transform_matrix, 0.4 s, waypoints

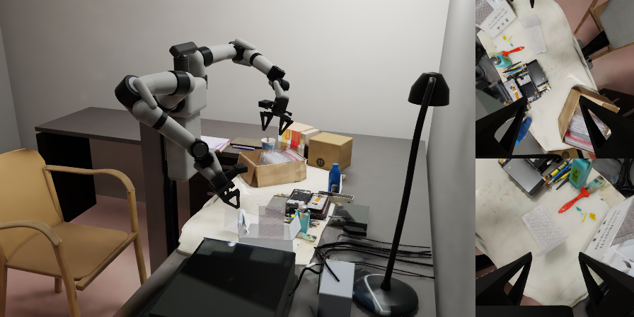R 296 -250 134, 34 36 -87, 71 -70 -2, 80. L 341 100 306, -18 -36 -91, -89 46 -1, 89. Camera 832 -1654 846, -32 88 -34, 94 34 0
right matrix: 0.616 0.712 0.336 0.296 0.613 -0.702 0.363 -0.250 0.494 -0.017 -0.869 0.134; gripper: 0.080
left matrix: -0.425 -0.887 -0.183 0.341 -0.808 0.462 -0.365 0.100 0.408 -0.007 -0.913 0.306; gripper: 0.089

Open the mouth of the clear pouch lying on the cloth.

right matrix: 0.820 0.448 0.357 0.298 0.394 -0.893 0.217 -0.242 0.416 -0.038 -0.909 0.125; gripper: 0.070
left matrix: -0.425 -0.886 -0.183 0.340 -0.808 0.463 -0.364 0.099 0.408 -0.007 -0.913 0.307
